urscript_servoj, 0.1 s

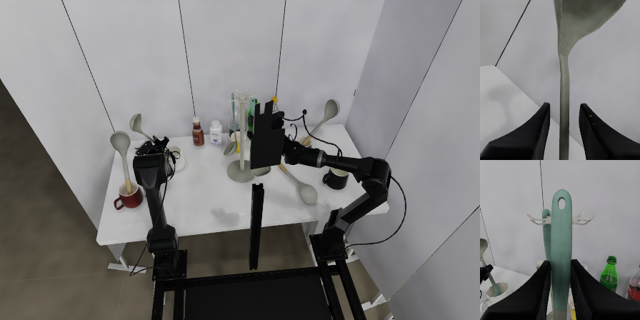R joints 56 72 -58 75 -34 -74, 314 -49 375, 91 42 0, 42 -91 -2, 19. L joints 2 108 -48 -21 -56 -26, 496 379 146, 95 31 -6, 29 -76 59, 29. Camera -544 105 1044, 69 -8 -71, -12 -99 0
servoj([0.9823, 1.2517, -1.0111, 1.3068, -0.5910, -1.2896]) # right
rq_move(207) # right
servoj([0.0304, 1.8902, -0.8420, -0.3746, -0.9752, -0.4485]) # left
rq_move(181) # left

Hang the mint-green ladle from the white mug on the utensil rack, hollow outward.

servoj([0.9801, 1.2677, -0.9962, 1.2986, -0.5906, -1.2838]) # right
rq_move(255) # right
servoj([0.0304, 1.8948, -0.8507, -0.3755, -0.9707, -0.4490]) # left
rq_move(255) # left
